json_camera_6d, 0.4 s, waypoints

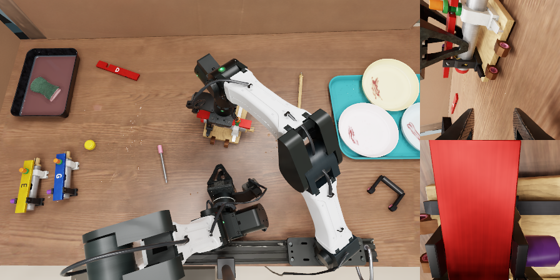R 37 -64 798, 0 31 95, 24 -92 30, 37. L 31 89 740, -6 -74 68, 24 65 72, 30. Camera 795, -3 -32 -95
{"right": {"position": [0.037, -0.064, 0.798], "rotation": [-0.971, -0.226, 0.074, 0.238, -0.923, 0.303], "gripper": 0.037}, "left": {"position": [0.031, 0.089, 0.740], "rotation": [0.970, -0.203, -0.138, 0.238, 0.647, 0.725], "gripper": 0.030}}

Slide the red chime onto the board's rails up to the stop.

{"right": {"position": [0.052, -0.098, 0.820], "rotation": [-0.973, -0.212, 0.094, 0.231, -0.924, 0.306], "gripper": 0.035}, "left": {"position": [0.031, 0.089, 0.740], "rotation": [0.969, -0.203, -0.137, 0.238, 0.647, 0.724], "gripper": 0.031}}
